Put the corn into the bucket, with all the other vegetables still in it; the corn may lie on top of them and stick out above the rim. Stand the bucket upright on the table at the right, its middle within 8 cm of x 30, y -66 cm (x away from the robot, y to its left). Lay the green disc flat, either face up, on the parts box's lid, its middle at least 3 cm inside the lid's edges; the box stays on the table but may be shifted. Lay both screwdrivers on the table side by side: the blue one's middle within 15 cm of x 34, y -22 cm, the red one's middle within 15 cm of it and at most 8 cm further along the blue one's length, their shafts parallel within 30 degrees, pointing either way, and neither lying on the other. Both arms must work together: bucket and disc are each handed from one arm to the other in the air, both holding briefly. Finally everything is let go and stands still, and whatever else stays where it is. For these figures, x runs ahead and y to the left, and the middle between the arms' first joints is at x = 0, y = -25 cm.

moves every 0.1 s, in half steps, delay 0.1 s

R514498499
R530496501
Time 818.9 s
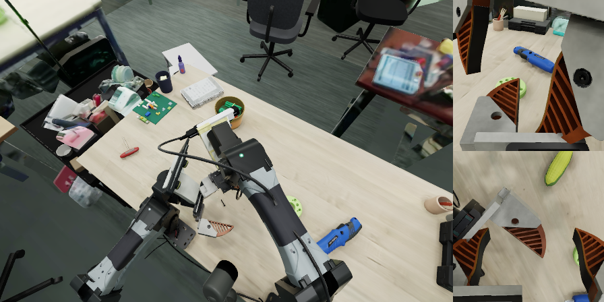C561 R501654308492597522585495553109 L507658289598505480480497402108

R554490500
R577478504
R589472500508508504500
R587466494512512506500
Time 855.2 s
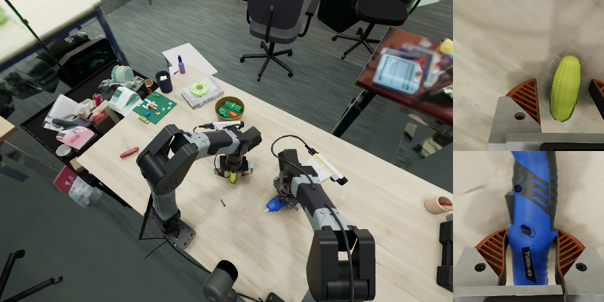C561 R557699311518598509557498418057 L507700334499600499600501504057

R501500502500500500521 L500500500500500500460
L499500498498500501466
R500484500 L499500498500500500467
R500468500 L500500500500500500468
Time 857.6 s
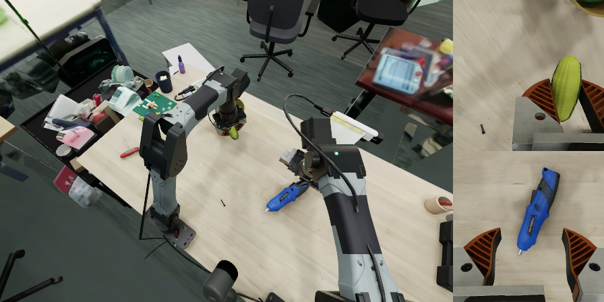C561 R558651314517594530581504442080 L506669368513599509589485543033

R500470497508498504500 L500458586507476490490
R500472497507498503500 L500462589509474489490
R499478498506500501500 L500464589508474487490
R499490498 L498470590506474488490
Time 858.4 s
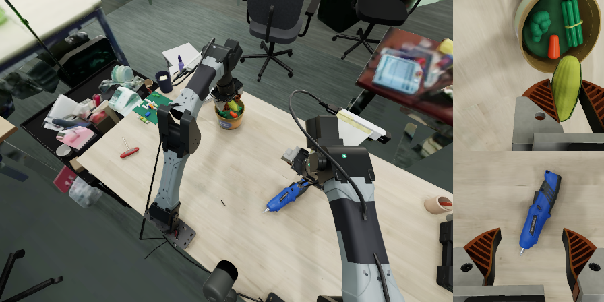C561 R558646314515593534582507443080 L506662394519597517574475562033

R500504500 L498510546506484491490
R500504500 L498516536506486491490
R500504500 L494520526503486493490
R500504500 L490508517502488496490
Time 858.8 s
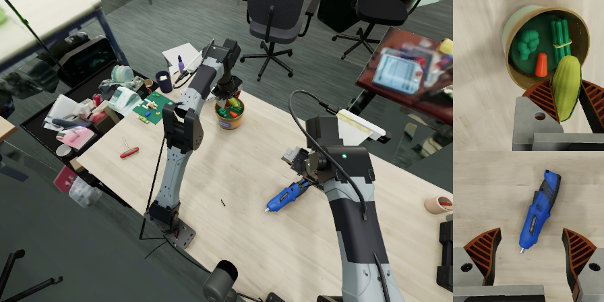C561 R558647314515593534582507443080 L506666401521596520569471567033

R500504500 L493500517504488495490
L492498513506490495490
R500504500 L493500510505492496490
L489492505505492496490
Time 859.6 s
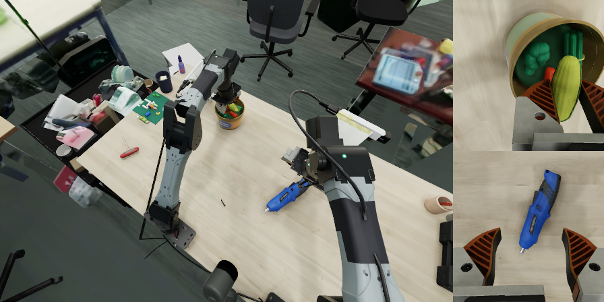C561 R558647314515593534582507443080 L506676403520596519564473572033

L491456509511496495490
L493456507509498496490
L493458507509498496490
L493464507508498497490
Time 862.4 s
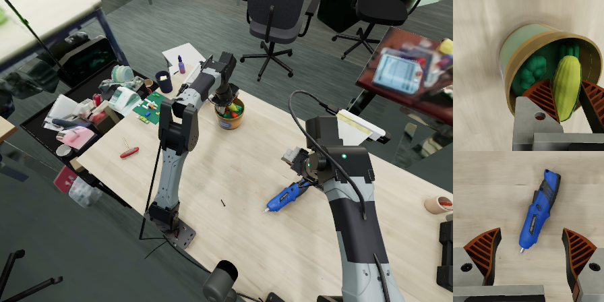C561 R558647314515593533582507443080 L505679407522594526561466572033

L494498492
L495494494
L495494494
L495494494
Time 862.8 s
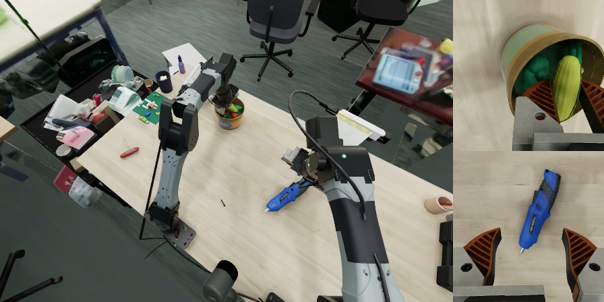C561 R558647314515593533582507443080 L505679406522594525561466572033

L496494495
L498496497
hold
hold
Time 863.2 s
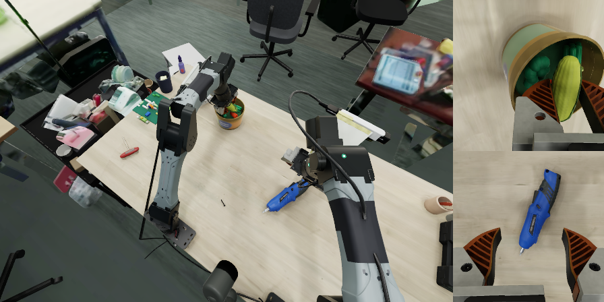C561 R558647314515593533582507443080 L504678406523594526560466572033

hold
hold
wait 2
L500502500502500499520
L500502500502500499520
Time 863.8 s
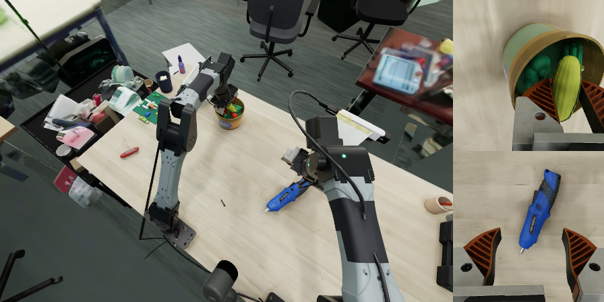C561 R558647314515593533582507443080 L504679406524594525561465571033

L499500498500500500517
hold
L500478503
L500460503
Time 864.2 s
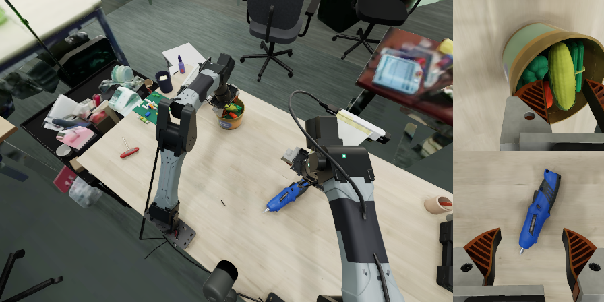C561 R558647314515593533582507443080 L504679405524594525561466571051

L496442508510506507500
L494438516519514513500
L481456511524522527500
L471460511529526533500
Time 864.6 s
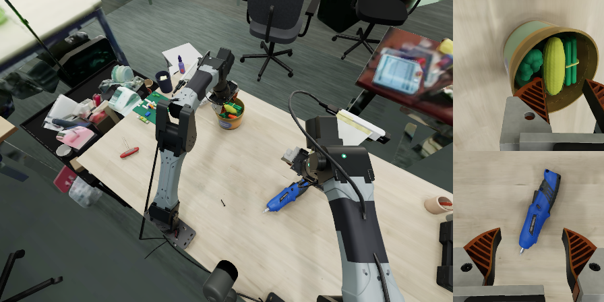C561 R558647314515593533582507443080 L503673405522594526564466569051

L464468508532528538500
L462482502530530542500
L459498498527530545500
L457506499527530547500
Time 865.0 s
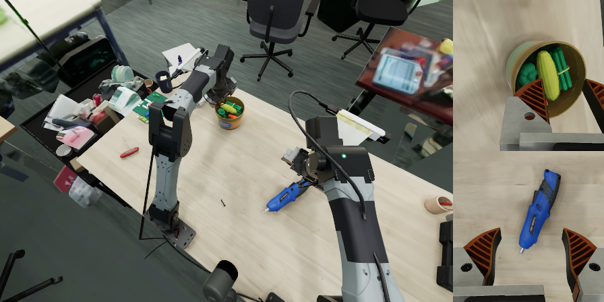C561 R558647314515593533582507443080 L498666406513591540577465553051

L456508497525530549500
L458504496524530547500
L468502496517522537500
L473504497515518534500
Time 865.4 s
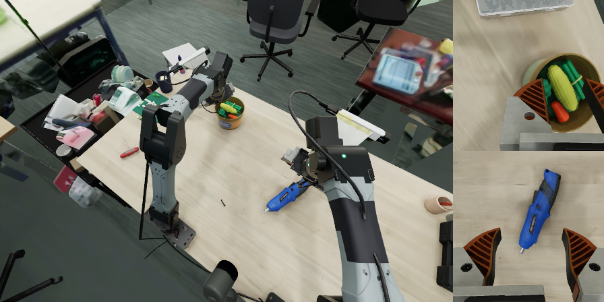C561 R558647314515593533582507443080 L492667406503586551590475536051

L477508499514516529500
L479512498513516528500
L480510497510516527500
L485512496510514525500
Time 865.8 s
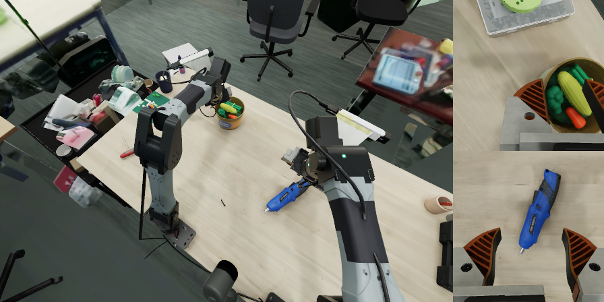C561 R558647314515593533582507443080 L489667406499581558595482527051

L488516497509512523500
L492516496507508520500
L495512496503506515500
L499508498503502510500
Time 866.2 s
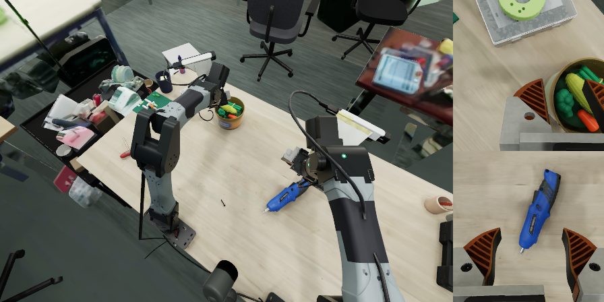C561 R558647314515593533582507443080 L487669406496579562597489520051

L502502499503500508500
L502502499502500506500
L503504498
L502504499
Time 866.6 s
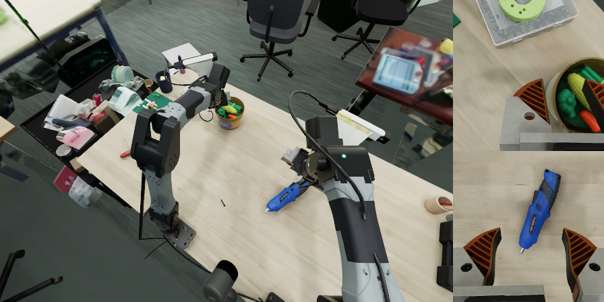C561 R558647314515593533582507443080 L487669406495578562598491519051

hold
hold
hold
hold
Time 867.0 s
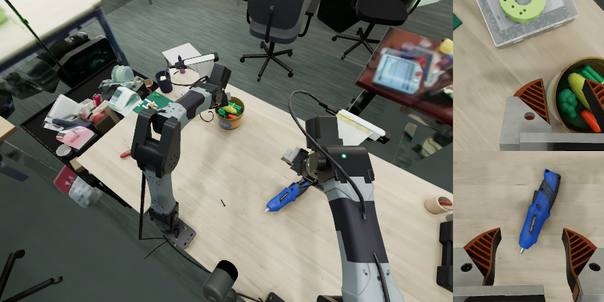C561 R558647314515593533582507443080 L487669406494578563598492519051

hold
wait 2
L502514499500500500472
L502526499500500500472
L502540496497500500486
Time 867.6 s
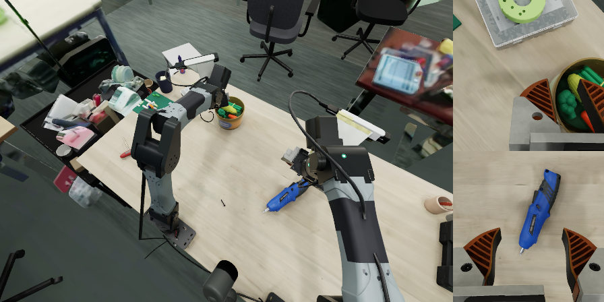C561 R558647314515593533582507443080 L487670406494577563598492519031

L500542497
L500542497
L500542497
L500542497
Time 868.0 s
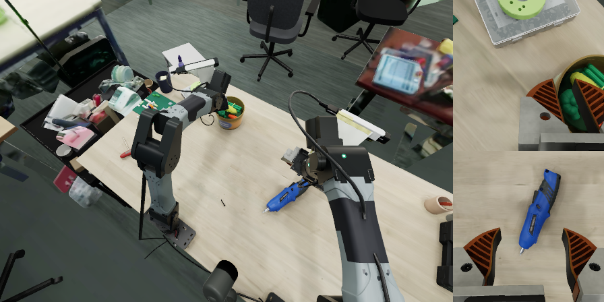C561 R558647314515593533582507443080 L487674406495576564598491519024

L502536499
L502538499494500502500
L502542499494500502500
L500548497492500503500
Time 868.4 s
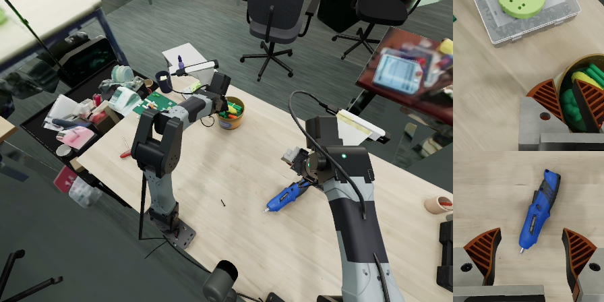C561 R558647314515593533582507443080 L487675406495576565598491518024

L499550496492500503500
L499544496492498503500
L499538496492498503500
L499534498492498503500
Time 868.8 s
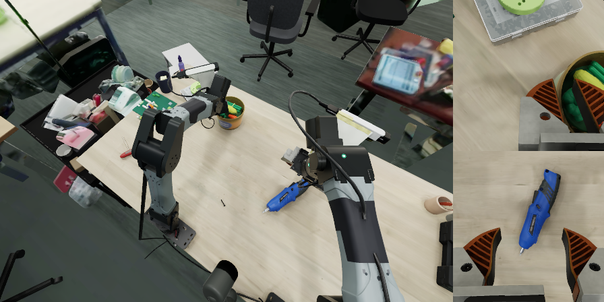C561 R558647314515593533582507443080 L487677406495576565598491518024

L499532498494498502500
L497532500494498502500
L499526498494498502500
L500514500
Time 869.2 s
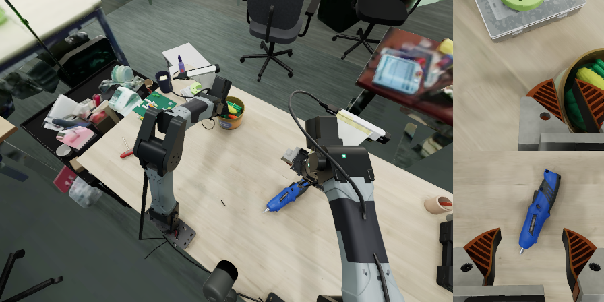C561 R558647314515593533582507443080 L487680406494577564598492519024

L500506500
L500506500
L502506499
L503506500
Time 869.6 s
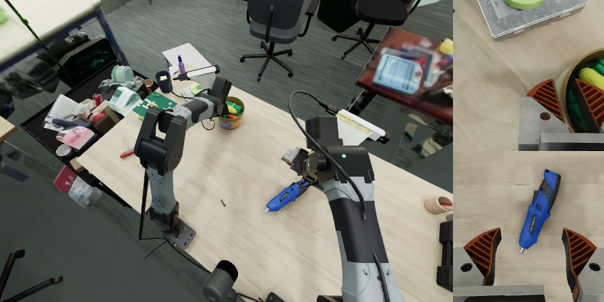C561 R558647314515593533582507443080 L487681406493577563598493520024

L503504500
L503504500
L503504500
L503504498
